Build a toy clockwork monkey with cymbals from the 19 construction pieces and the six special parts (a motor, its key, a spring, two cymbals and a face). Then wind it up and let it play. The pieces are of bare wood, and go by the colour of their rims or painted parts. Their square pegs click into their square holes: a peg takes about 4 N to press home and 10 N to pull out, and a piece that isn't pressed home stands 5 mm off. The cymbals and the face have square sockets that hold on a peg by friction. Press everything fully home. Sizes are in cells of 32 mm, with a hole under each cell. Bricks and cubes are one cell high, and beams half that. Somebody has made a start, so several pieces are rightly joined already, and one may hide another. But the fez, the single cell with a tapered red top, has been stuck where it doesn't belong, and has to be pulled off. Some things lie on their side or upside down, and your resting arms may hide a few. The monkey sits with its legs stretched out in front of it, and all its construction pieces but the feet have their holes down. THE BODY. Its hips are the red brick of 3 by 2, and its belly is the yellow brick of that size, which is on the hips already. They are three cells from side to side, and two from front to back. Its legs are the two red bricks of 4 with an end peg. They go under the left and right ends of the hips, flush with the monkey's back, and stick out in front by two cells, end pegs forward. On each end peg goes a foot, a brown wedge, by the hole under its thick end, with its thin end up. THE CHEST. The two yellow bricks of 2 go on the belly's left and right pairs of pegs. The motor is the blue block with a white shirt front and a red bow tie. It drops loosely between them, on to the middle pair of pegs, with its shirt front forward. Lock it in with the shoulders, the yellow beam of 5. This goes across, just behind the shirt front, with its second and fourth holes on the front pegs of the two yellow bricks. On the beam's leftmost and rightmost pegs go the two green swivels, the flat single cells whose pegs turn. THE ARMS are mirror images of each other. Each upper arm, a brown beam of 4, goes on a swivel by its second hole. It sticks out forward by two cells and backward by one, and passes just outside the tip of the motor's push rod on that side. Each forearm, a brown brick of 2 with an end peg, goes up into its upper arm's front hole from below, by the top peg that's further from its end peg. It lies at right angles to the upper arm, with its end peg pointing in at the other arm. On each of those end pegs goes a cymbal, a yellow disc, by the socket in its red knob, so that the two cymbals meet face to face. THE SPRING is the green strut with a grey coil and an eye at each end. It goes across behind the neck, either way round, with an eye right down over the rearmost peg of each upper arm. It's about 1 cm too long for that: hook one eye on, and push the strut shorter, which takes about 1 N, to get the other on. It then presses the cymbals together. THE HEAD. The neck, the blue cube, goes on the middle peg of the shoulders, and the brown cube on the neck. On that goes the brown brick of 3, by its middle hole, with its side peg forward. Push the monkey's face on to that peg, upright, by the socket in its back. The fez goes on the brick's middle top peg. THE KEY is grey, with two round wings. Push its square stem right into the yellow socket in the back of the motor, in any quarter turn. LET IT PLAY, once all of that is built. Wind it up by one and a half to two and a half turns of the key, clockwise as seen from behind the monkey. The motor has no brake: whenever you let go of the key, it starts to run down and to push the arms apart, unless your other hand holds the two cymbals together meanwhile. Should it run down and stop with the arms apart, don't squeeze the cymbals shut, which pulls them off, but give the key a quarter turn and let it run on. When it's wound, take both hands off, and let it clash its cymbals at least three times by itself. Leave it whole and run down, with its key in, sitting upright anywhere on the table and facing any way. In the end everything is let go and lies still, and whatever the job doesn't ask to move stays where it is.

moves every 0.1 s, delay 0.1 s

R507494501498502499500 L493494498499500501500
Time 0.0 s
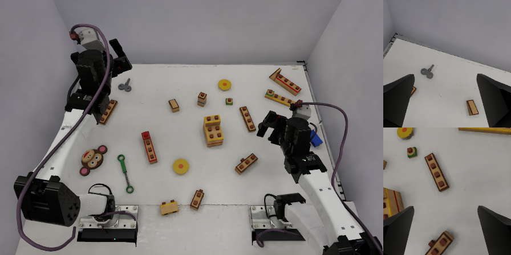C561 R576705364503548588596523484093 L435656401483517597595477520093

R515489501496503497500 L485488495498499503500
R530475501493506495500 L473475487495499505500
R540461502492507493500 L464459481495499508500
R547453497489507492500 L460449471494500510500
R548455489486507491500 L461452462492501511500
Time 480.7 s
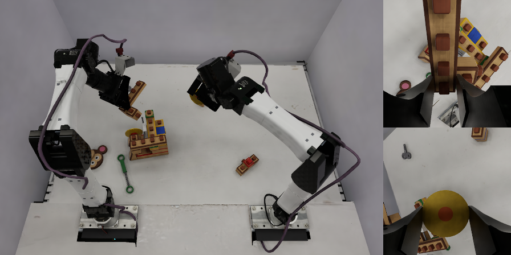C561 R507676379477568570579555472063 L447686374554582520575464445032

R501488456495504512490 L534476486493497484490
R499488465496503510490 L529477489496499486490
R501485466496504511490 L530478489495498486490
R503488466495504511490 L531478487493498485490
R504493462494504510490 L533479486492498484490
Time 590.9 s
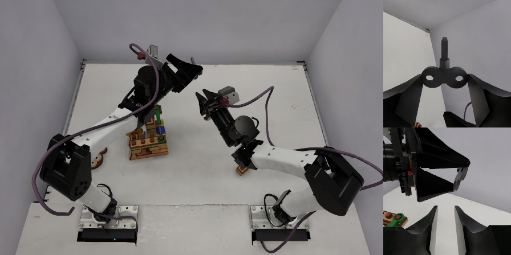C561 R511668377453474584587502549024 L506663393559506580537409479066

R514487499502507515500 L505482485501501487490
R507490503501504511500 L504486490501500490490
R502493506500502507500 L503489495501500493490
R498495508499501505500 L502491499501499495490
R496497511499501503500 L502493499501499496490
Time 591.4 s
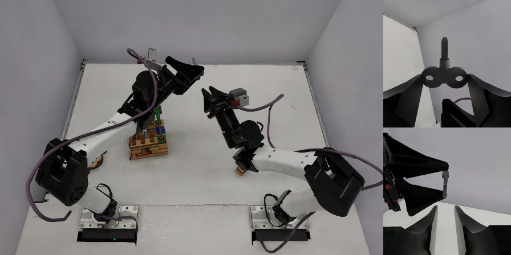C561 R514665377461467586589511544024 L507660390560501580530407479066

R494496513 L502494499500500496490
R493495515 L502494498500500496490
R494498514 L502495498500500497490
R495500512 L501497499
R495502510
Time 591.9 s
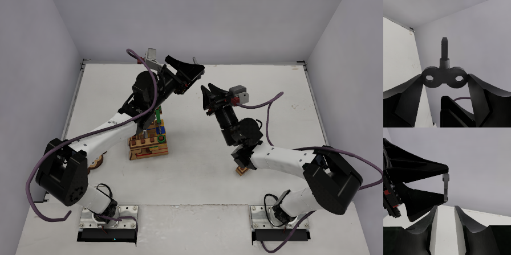C561 R513663378462466586589512544024 L508659390560499580527406478066

R495502509
R495502509
R495502509
R496503507
R498503504
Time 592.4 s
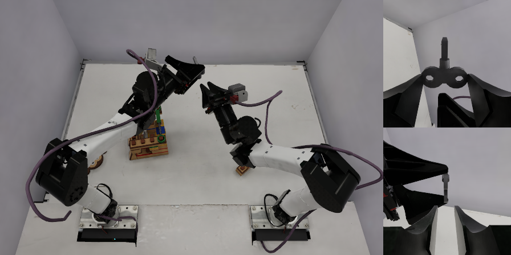C561 R513663380463466586589513543024 L508658390560498580526406478066

R499502501
hold
hold
hold
R496498506499500499500
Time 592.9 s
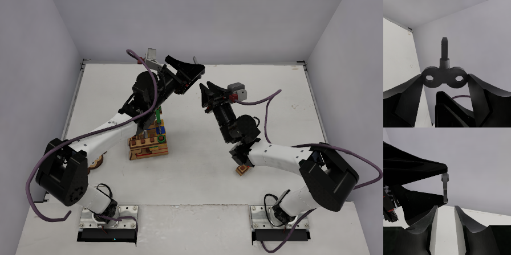C561 R512663381463467587589513543024 L508658390560498580526406478066

R493496511
R492493515
R493495515
R495499510
R496499508
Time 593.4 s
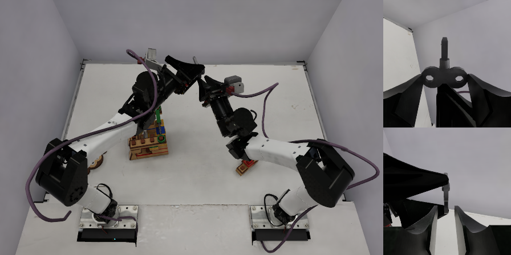C561 R510660386463467587589513543024 L508658390560498580526406478066

R496499507
R497498506
R497498506
R497498506
R497498506
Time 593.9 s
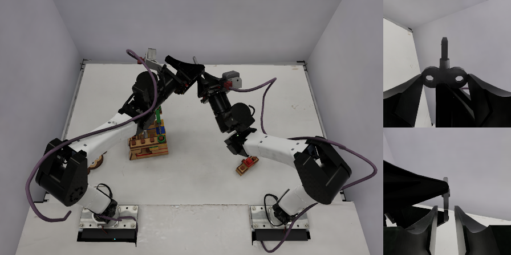C561 R509660388463468587589513543024 L508658390560498580526406478066

R497497506
R498497506501500500500
R498498504501500501492
R499500502500500500492
R500499500500500501494
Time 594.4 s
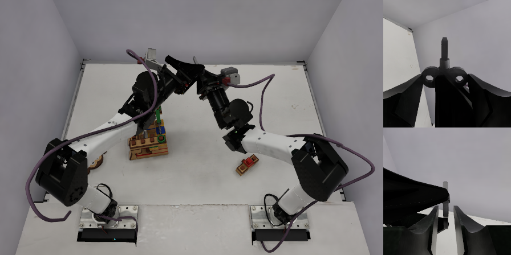C561 R508659391463468587589513543019 L508658390560498580526406478066

R501496499
R501496499
R501496499
R501496499
R501496499
R501497499501500500490
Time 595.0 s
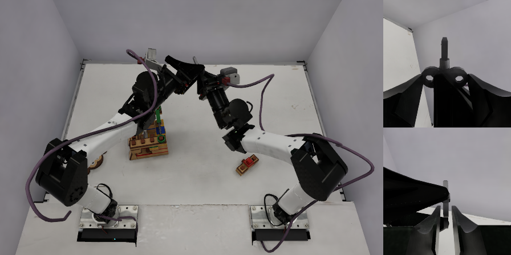C561 R508660391463468587589514543017 L508658390560498580526406478066

R501497499501500500490
R501497499501500500494
R500497499
R500497499
R500498499
R500498499501500500494
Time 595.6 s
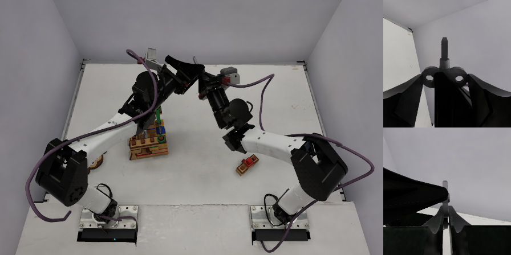C561 R508659391463468587589514543007 L508658390560498580526406478066

R500497499501500500494
R500498499501500500494
R500498499
R500498499
R500498499
R500498499
R500498499
R501498499
R500498499
R500498499
R500498499
R501498499
R501498499
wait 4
L501501500500500500516
L501501500500500500516
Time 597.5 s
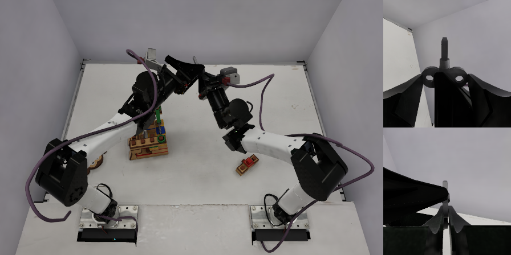C561 R508659391463468587589513543006 L508658390560498580526406478066

L500501500500500500515
hold
R499504501
R499504501
R499505501
R509506503499500498494 L493500493
R519507506500501496494 L487501485
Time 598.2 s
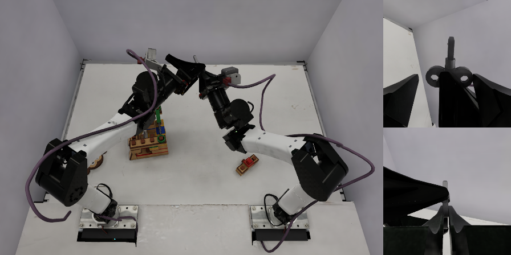C561 R508658390463466586589513543006 L508658390560499580527406478081

R532510509500501493494 L487503479500500501500
R544510514501502491494 L490502478500501503500
R543513513501501489494 L495500481500501504500
R536522516501499485494 L509507489499503508500
R531530518500498482494 L523515495497504512500
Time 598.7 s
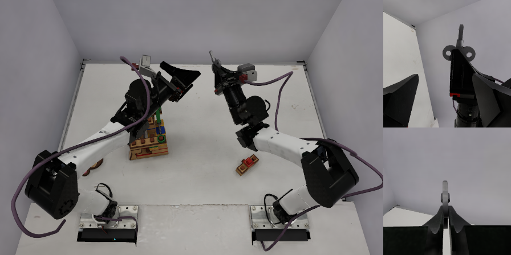C561 R524656395465464586592505540006 L504659382560500580529407478081

R528534521499498480494 L533520500496505515500
R527536523500498478494 L539521504496506518500
R525538525500497477494 L539521505497506519500
R519540523498497479494 L533518504498505517500
R518544526498497478494 L534521500498505518474
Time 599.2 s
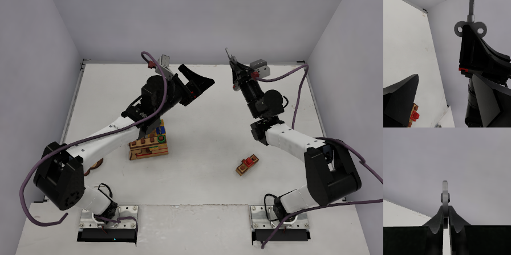C561 R538662403458468585591484538006 L517668381566517573545413479081

R519542527500497477494 L535524498498506519474
R516536524500498480494 L530519498499505516481
R518533527501498480494 L531522496499506517500
R518527527504498479494 L530524494500506519500
R515521525504498482494 L527518496500505516500
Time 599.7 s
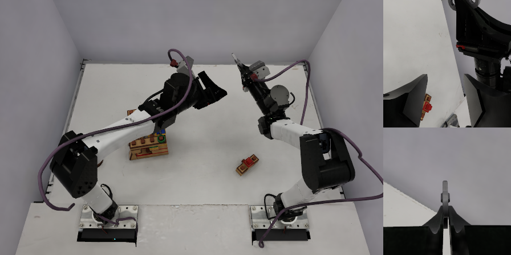C561 R545672410451477584585464540006 L527676379567531567558422477055

R519528526503498480494 L529521492500507517500
R520531526503497479494 L528525489500508519500
R516527523503497482494 L523520492501506516500
R520533524502497481494 L525523488501508517500
R521537524502497479494 L525526485501508518500
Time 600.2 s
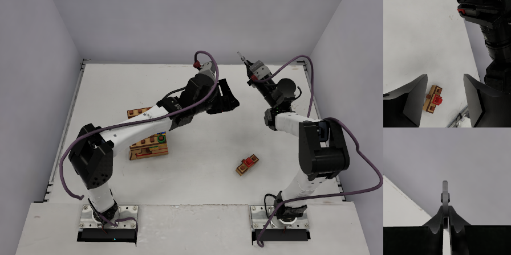C561 R553678418445482582574444538006 L537684374567544560570435470055

R517532520501497483494 L521519490501507515500
R522537521501497482494 L522522486502508516500
R523542520501496480494 L521525483502509518500
R519537517501496483494 L517519488502507515500
R523542516501495482494 L519522484502509516500
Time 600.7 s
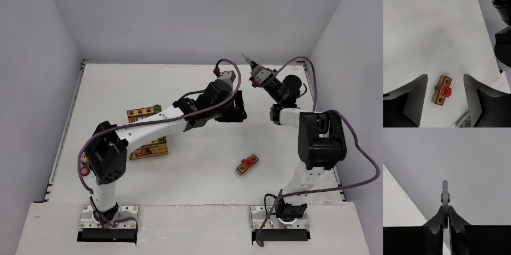C561 R562686425439490578556425534006 L546693368564557552577451460055

R525545513502494481494 L517525481502509517500
R521538512501494484494 L514520486502507515500
R526543509501494484494 L514522482502509516500
R526545506502493484494 L513524479502510517500
R522541505502493486494 L511520484502508514500
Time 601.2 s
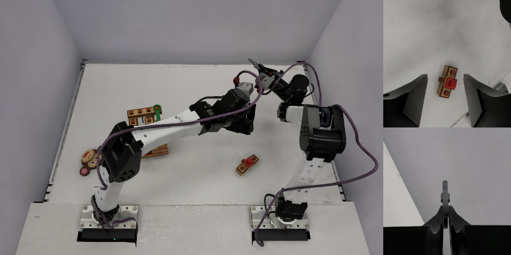C561 R571694428433497574538412531006 L551700360559567545579465450055

R527546501502493486494 L512523479503510516500
R528547497503491485494 L511526475503511518500
R521539497502492489494 L509520482503509515500
R520537496502493491494 L508522478503511516500
R516535494501493493494 L505525475503512518500
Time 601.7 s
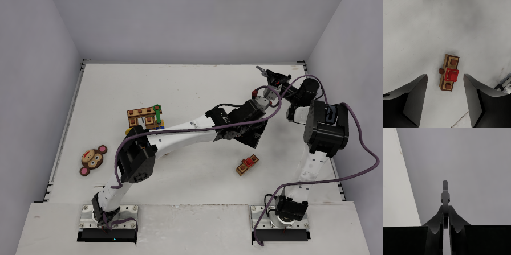C561 R582704428428502570520405524006 L556708351553576538575479438055

R509529495500494495494 L505527473504513520500
R508525497498496498494 L505528470504514520500
R504521499496498500494 L501524476503511517500
R501519500495499501494 L498522483503509514500
R502520501494500501494 L497518490503506511500
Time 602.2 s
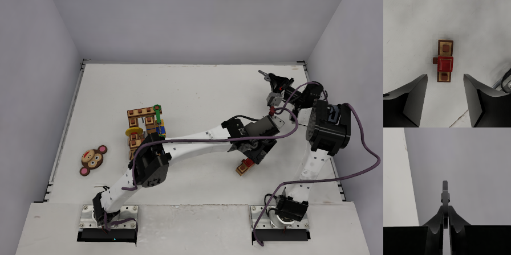C561 R584706426425503566514403520006 L558716341544584532566494425055

R503520501494500502494 L499516493503505509500
R502519501494500502494 L501512495503503507500
R502515501495500502494 L502512497502502505500
R502508500496500501494 L502511500502500503500
R502501500 L503511503
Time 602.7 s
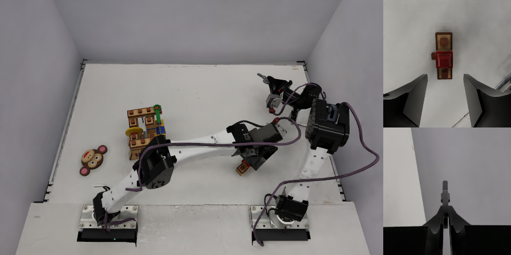C561 R584712426425506566515404525006 L558720340540586531562500422055

R501498500 L503513504
R500497500 L504516504
R499497500 L504517505
R500496500 L504517505
R499496500 L502515504
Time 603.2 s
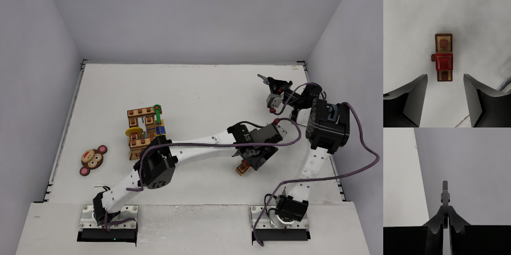C561 R585712426425506566515405527006 L558721340540586532562500422055

R499496500 L501514504
R500496500 L501512504
R500496500 L501511503
R500496500 L501511504
R500496500 L501509503
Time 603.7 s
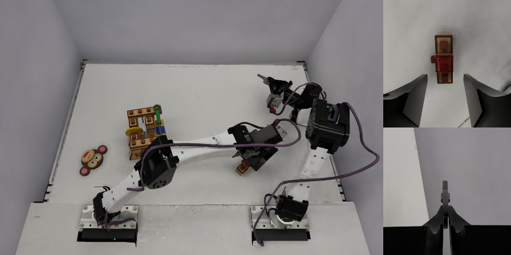C561 R584712426425506566515405526006 L559724340539586532562501422055

R500497500 L501505502
R500497500
R500497500 L502496501
R500497500 L502496501
R500497500 L502496500
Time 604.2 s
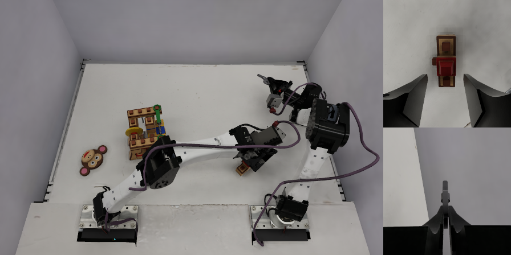C561 R584712426425506566515405526006 L558726341537587533563502422055

R500497500 L501496500
R500497500 L501496500
R500497500 L501497500
R500497500 L501497500
R500497500 L501497500
L501497500
L501497500
L501497500
L501497500
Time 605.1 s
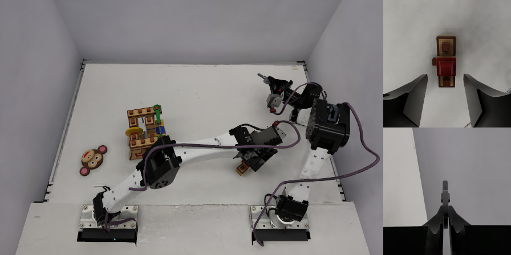C561 R584711426425506566515405526006 L558726341538587533563502422055

L506503502500500498500
L510509504501501497500
L511516505
L509525504
L504531503499501502500
L500535501498501504500
L496533499498501506500
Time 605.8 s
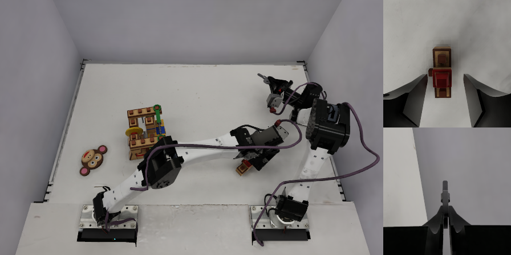C561 R584711426425506566515405526006 L563728342542584534563500422055

L494529499498501505500
L494522499498501504488
L495517499498501504488
L494517499498501504491
L493517498498501504500
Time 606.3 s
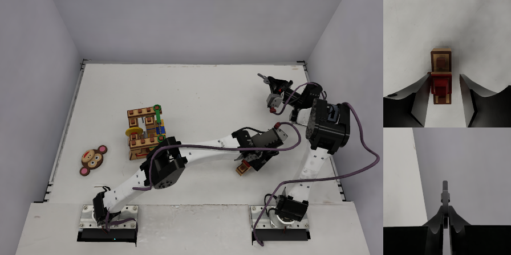C561 R584711426425506566515405526006 L563731342541584534563501422043

L493517498498501504500
L493517498498501504500
L493516498498501504500
L494515499498501504500
L496510499499501502460
L498504499499501501460
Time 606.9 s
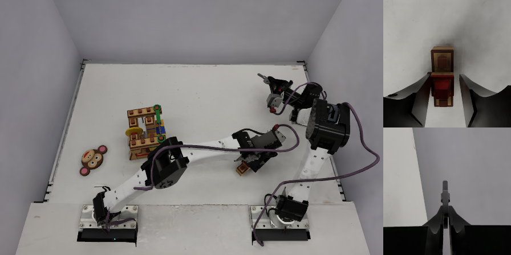C561 R584711426425506566515405526006 L562736342538586533563502422031

L500499499500501500470
L500499499500501500470
L499499499500501500470
L499491499
L499483499
L499471499
L499459499
L500460499
L502468501
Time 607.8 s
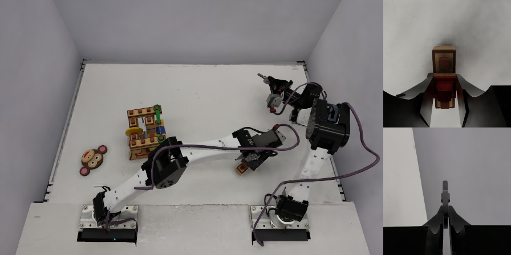C561 R584711426425506566515405526006 L562730342538587532562501422032

L498482499
L497486499
L500485500
L501484500
L502484501
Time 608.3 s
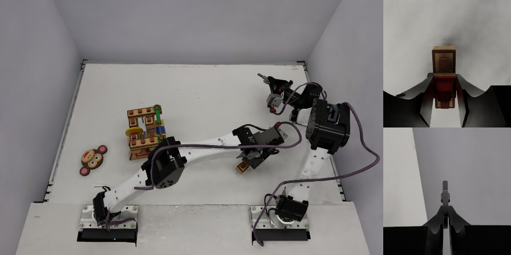C561 R584711426425506566515405526006 L560729342536588531562502421032

L504484501
L503487501
L502491501
L501494500
L501494500
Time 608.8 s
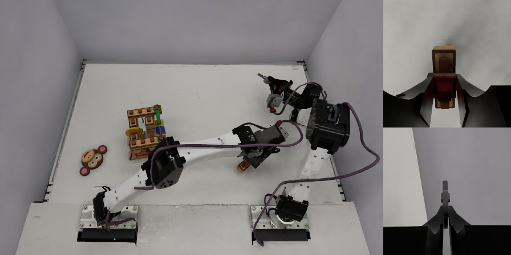C561 R584711426425506566515405526006 L561727342538587532562502421032

L501494500
L501494501
L501494500
L501495500
L501495500
L501497501
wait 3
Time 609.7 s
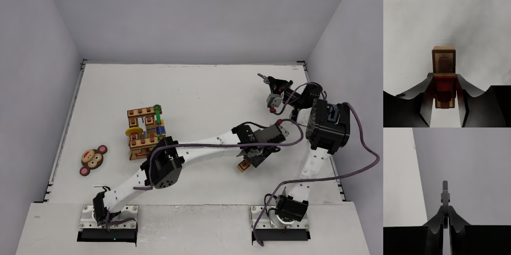C561 R584711426425506566515405526006 L561725342539586532562501421032

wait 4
L500502500
L500502500
L500502500
L493496506500498501490
L487490510500496500490
R492501499501498500494 L478482516500493500490
R483502498501496500494 L469473522500490500490
R478502497501495500494 L464471523499489501490
R467505494501493500494 L461473522499489502490
R455508490501490499494 L459479518498490503490
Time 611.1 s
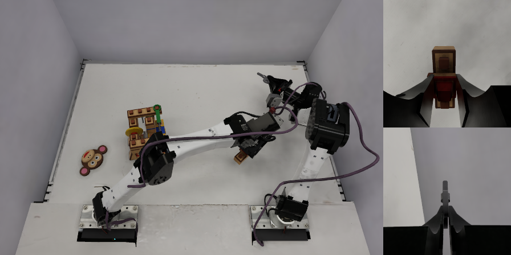C561 R582710426424505564514404523006 L555714350539584537569500428032

R450511487501488499494 L458485515497490505490
R448512484501488499494 L457486514497490505490
R450511483502488499494 L457485514497489504490
R450511482502488499494 L455484514498489504490
R464510486501491499494 L465490508498492504490
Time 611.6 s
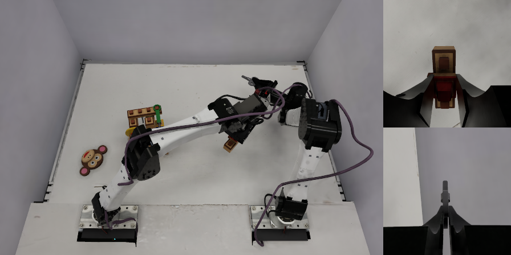C561 R566710423416504554510403522006 L543705357534585540577500436032

R464511484501491499494 L466490508498492504490
R463513482501491499494 L464491508497491504490
R456514478501489499494 L458490510496490504490
R450514475502487499494 L453486512497488504490
R450514473502487499494 L451484512497487503490
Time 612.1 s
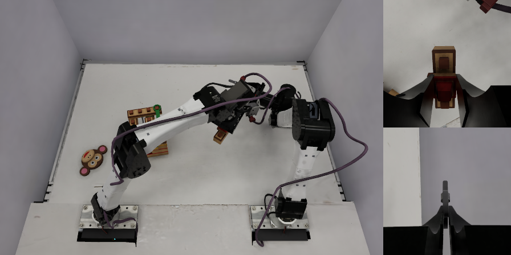C561 R550711417410502543506402518006 L531696363529585544584500445032

R453515473502487499494 L452485510497488504490
R468515480500491499494 L465495503497491504490
R468516478500491499494 L465497502496491505490
R467518476500491499494 L463497503496490504490
R461519471500489499494 L456493505496488504490
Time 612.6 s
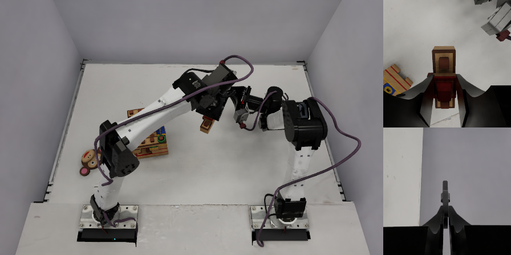C561 R537710411405501532504401514006 L519688367525584548589499455032

R467518475500491499494 L464495504497491503490
R469519474500491499494 L462493503497490503490
R470520473499491499494 L462495501497489504490
R464521468500489498494 L457496501496487504490
R471521473498491498494 L465500500496490504490
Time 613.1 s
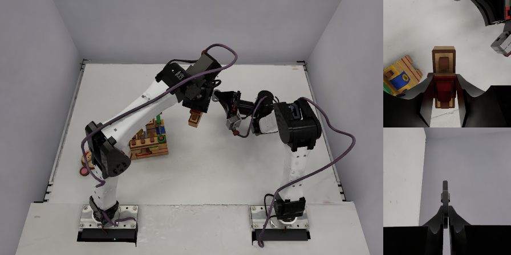C561 R524710402402500520502400509006 L506681371519584550595499468032

R470521470499490498494 L461498500496489504490
R472520469499490499494 L459498498496488504490
R468519465500489499494 L454498497496486504490
R474519471499491499494 L463501497496488504490
R474520468499490499494 L462502495496487503490
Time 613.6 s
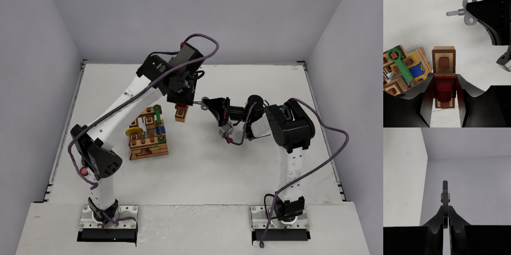C561 R512711392400499507501400505006 L492675373511584553598498482032

R475520467499491499494 L461504493496486503490
R471521461499489499494 L455504492496484503490
R476520468499491498494 L464505493496487504490
R477519466499490498494 L463504491497486503490
R480519468499491498494 L464507489496486503490
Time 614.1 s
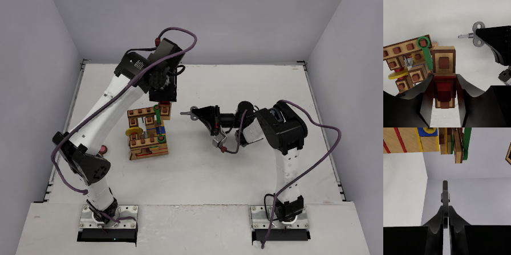C561 R504712383400499496501400502006 L481671372504584555600497496032

R479519465499491499494 L462510487495485503490
R483518471499493499494 L469509490496488503490
R486517473499493499494 L474512491496489503490
R490518478498495498494 L479517490495490504490
R490518479498495498494 L479521491495490504490
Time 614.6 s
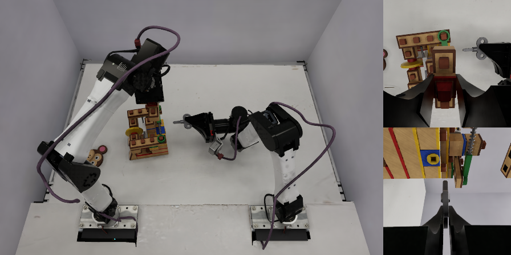C561 R498712374401498487502400498006 L470670368498584555599496511032

R491519480497496498494 L481519493495492504490
R494518485496497498494 L487519495496494503490
R497518490496498497494 L493519498497496503490
R499519493495499497494 L496522500497497503490
R499519493495499497494 L498522502498498503490
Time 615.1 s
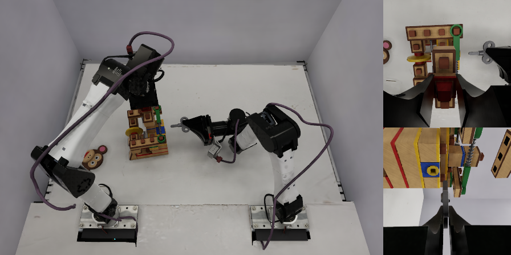C561 R496712371401498484503400496006 L466673365493585552599498517032

R499519493495499497494 L499520504498498502490
R499519493495499497494 L499519504
R498517494495499497494 L499515504
R498512496497499498494 L499514503
R499506498 L499512503
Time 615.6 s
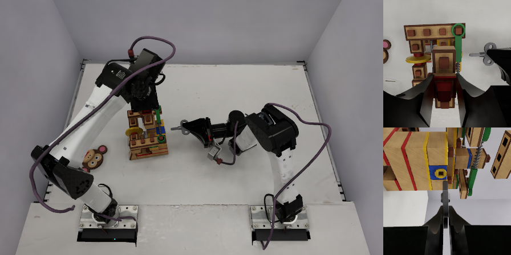C561 R495716369402499483501400500006 L466676365493585552599498517032

R500503500 L498512502
L498512501
L498512501498499502490
L498510501
L499506502
